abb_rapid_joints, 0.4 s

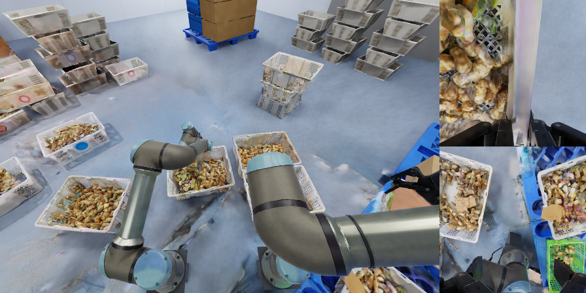R joints -1 -108 84 -56 -94 160, 111 -527 745, -6 19 -98, -94 -34 -1, 88. L joints 76 -27 68 -139 -110 66, 793 101 162, 5 -36 -93, 99 17 -2, 17. Camera -41 8 1238, 63 -1 -78, -3 -100 -1
T_ROB_R: MoveAbsJ [-0.6,-108.0,84.4,-55.6,-93.7,160.4], vmax, fine, tool0;
T_ROB_R: g_MoveTo 87.6;
T_ROB_L: MoveAbsJ [76.3,-26.6,67.6,-138.9,-110.3,66.1], vmax, fine, tool0;
T_ROB_L: g_MoveTo 16.7;

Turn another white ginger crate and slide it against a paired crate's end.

T_ROB_R: g_MoveTo 87.5;
T_ROB_L: MoveAbsJ [75.8,-26.6,67.5,-139.8,-110.7,66.6], vmax, fine, tool0;
T_ROB_L: g_MoveTo 0.1;
